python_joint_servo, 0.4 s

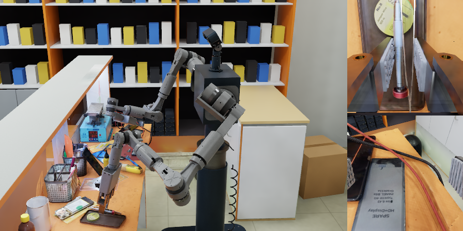R joints -60 103 91 -86 -61 144 95, 372 -444 85, -43 -76 -48, -87 50 -1, 81. L joints 50 59 -55 -103 -53 89 -37, 518 384 50, 24 -10 -97, -37 -93 0, 19. Torso joints 77. Base. Camera 375 1737 929, -10 -93 -34, -99 10 0
right.servo_j([-1.052, 1.790, 1.584, -1.509, -1.073, 2.507, 1.659])
right.gripper.move(0.081)
left.servo_j([0.865, 1.031, -0.967, -1.806, -0.917, 1.553, -0.641])
left.gripper.move(0.019)
torso.move(0.077)
base.move(0.000, 0.000, 0.000)

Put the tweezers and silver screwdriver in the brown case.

left.servo_j([0.876, 1.035, -0.963, -1.801, -0.907, 1.540, -0.636])
left.gripper.move(0.014)
